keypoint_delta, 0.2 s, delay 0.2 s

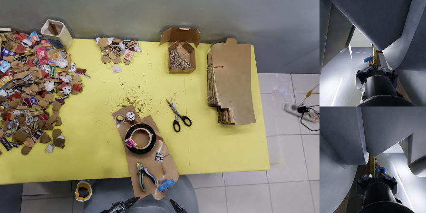R 131 703 -260, -66 0 75, -1 -100 0, 22. L -8 699 -237, 89 0 46, 0 100 0, 2. Camera 703, 11 98 18, 99 -11 0

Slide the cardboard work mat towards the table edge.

R500500500500496500500505500 L514500511509495481509504480
